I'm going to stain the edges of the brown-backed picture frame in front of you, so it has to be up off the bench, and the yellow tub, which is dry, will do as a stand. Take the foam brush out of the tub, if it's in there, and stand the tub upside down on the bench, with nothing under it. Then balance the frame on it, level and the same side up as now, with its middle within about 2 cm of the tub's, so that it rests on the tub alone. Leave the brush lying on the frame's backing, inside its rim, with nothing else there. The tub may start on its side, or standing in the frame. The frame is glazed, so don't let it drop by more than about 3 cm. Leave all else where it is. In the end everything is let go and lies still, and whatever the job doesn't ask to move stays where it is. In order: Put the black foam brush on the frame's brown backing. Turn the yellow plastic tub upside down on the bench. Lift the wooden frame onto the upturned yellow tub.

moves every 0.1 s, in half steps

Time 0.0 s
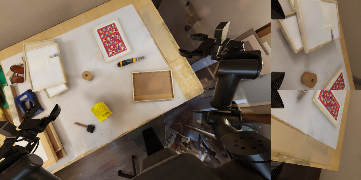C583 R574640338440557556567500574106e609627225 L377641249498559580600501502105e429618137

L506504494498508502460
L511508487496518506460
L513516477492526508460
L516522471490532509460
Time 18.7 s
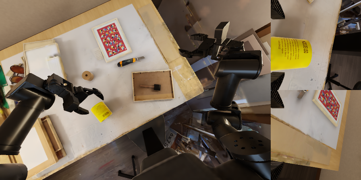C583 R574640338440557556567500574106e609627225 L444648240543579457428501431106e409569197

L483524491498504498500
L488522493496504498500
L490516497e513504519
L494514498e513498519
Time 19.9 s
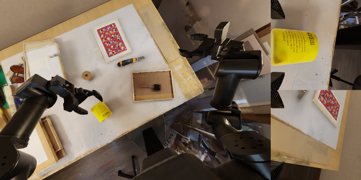C583 R574640338440557556567500574106e609627225 L440654238542577452424501435106e414573203

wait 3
L500506496
L502510494
L502510492
L501512490
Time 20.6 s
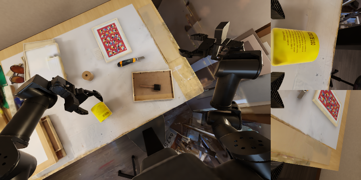C583 R574640338440557556567500574106e609627225 L440656238542578453425501434106e414573203

L503514490e504496508
L503512490e507494510
L498510494
L500512496
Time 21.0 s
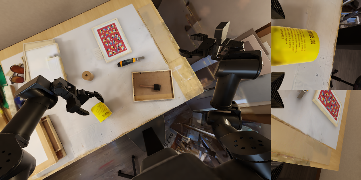C583 R574640338440557556567500574106e609627225 L441658237542577453425501434106e414573204

L502510496
L504512494
L504514496
L502512496
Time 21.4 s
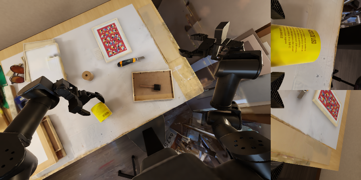C583 R574640338440557556567500574106e609627225 L441661236542577452425500434106e415574204

L502510496
L504512496
L504510498
L504510498
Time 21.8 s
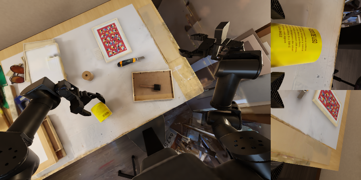C583 R574640338440557556567500574106e609627225 L442663235542577452425500434106e415575204

L504512498
L504510498
L504512498
L504512498
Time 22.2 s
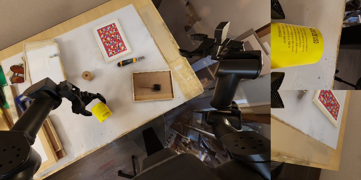C583 R574640338440557556567500574106e609627225 L442665234542577452425500434106e415576204

L504510496
L504510498
L504512498
L504512498
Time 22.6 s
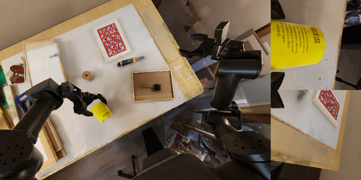C583 R574640338440557556567500574106e609627225 L443667234542577452425500434106e416578204

L502506498
hold
hold
hold
R499502490502490496460 L502498500500502498466
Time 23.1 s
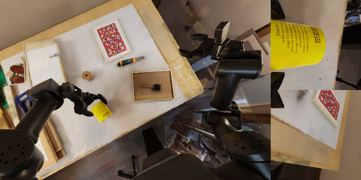C583 R574640338439557555566499575104e609627225 L443668234542577452424501435104e416578204

R499504480504482492460 L502500500500500500466
R500510470503474488460 L502500500500500500471
R500512464505468486460 L502498498500500500481
R502514462505466484469 L502500498500500500481
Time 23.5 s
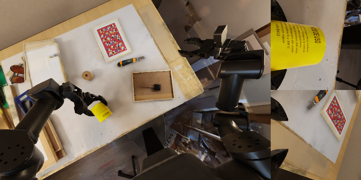C583 R573640332434561544549491587055e616624223 L443668234542577452424501435092e416577204

R502516460505466484480 L500500500500500500481
R502514460505464484490 L504482502506502504490
R500514460505466484500 L508466506512502507490
R500514462507466484500 L515442511523504509490
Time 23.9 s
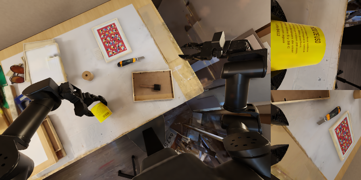C583 R572642324432566530524482595041e622619222 L444664234538582457424502435092e412570201

R498514460505464484500 L519434511527504512490
R500514460505466482500 L521438513529504512490
R500514460507466482500 L523448513529506514490
R500514458507464484500 L523466513529506514490
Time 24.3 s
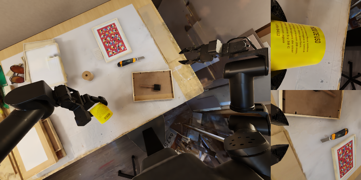C583 R571644317434573516497475597041e628615222 L447654236528592473422505438092e405556190

R500514460507466484500 L525478515531506512490
R498514462507466484500 L523488511531506514490
R498514460507464482500e535458510 L525490511529508514490
R500514460507466482500e539452512 L527490510529508512490
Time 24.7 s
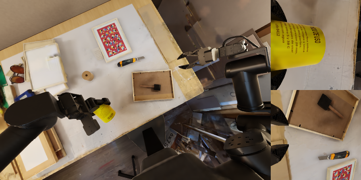C583 R570646309441580505470471591041e633609223 L451653239517598492418509443092e403552182

R502514458507466482500 L525492513529506512490
R498514458507464484500 L525492511529508514490
R500512460507464484500 L527492510529508514490
R500512460507466482500e525458515 L527492510529508512490
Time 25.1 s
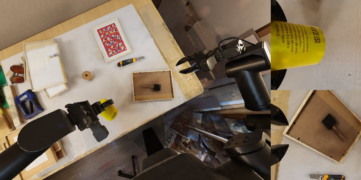C583 R569647302449586497447471580041e636604225 L454652241507599510415511448092e401552177

R498512460509466481500e527452516 L525494509529508512490
R498512458509464481500 L525494509527508512490
R500512458507464484500 L526496504527508514490
R500510460507464484500 L526496506527508514490
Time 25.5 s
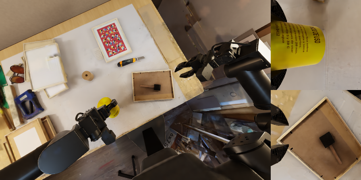C583 R568649293463593491424475560041e641595228 L458650245495594533411511456092e401554175

R500512460509466483500e515458517 L528498502525510513490
R498512460509466483500e515454517 L526498504525510513490
R500512458509464481500 L526498502525508513490
R498514462509464481500 L528498502525510515490
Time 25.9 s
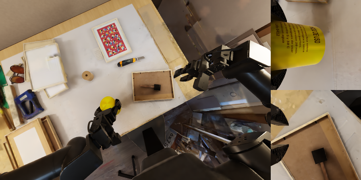C583 R568652285477597491409482537041e643588232 L461649247487585551407508463092e401559179

R498516464509464483500 L528500502525510515490
R498520474511464483500 L528500502525510513490
R499524480511464483500e498456536 L528502502523510513490
R499528488511464483500e493456545 L526506502523510513490
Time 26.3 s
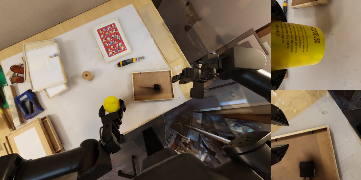C583 R567656281491599495401491512041e642582237 L466648249483572567404504471092e404566186

R502534494511466483500 L522510505523510513490
R500520496505480490500 L512510501512506507490e514524525
R496516498502492498500 L508516500e509514518
R498520502502494498500 L502516504
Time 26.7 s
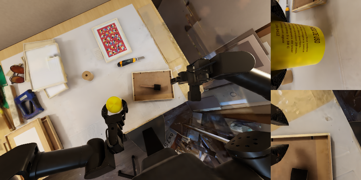C583 R567661280498600498400498499041e641582241 L468651249482566573403501475092e406572190

R500524498 L502518502504500500490
R498518500500496500500 L504512504
R498516502 L502512502
R498514500502496498500 L502508504502500502490
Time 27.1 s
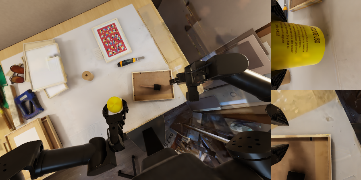C583 R567665280499600499400499496041e639586241 L468654249481565574403501475092e407574191

R500514500 L504508504
R498514498 L504508504504502500490
R498510500500498500500 L502504504
R498506500
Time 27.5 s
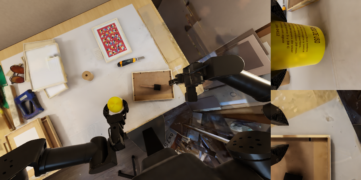C583 R567667280500600499400500494040e639588241 L468656249481564574403500475092e408576192

hold
L502498504
L502498504
hold
